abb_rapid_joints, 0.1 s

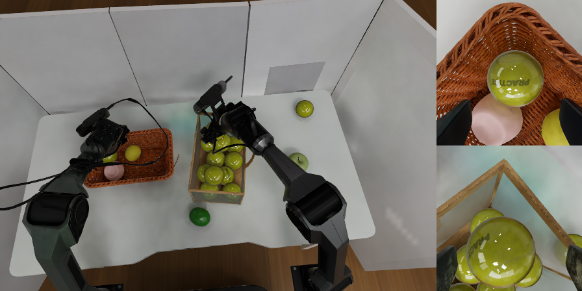R joints 27 117 -100 -1 48 -13, 470 -58 189, 43 22 -88, 65 -75 13, 84. L joints -12 119 -87 28 57 -70, 445 313 112, 19 34 -92, 73 -68 -10, 75. Camera 28 -35 956, 43 -2 -90, -8 -100 -1
T_ROB_R: MoveAbsJ [27.3,117.2,-99.6,-0.9,47.6,-13.3], vmax, fine, tool0;
T_ROB_R: g_MoveTo 83.9;
T_ROB_L: MoveAbsJ [-11.8,119.0,-87.5,28.1,57.0,-69.6], vmax, fine, tool0;
T_ROB_L: g_MoveTo 75.4;

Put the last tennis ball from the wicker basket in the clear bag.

T_ROB_R: MoveAbsJ [26.2,117.7,-101.9,0.0,50.0,-12.6], vmax, fine, tool0;
T_ROB_R: g_MoveTo 85.7;
T_ROB_L: MoveAbsJ [-9.2,124.0,-89.0,25.8,53.1,-66.5], vmax, fine, tool0;
T_ROB_L: g_MoveTo 75.9;
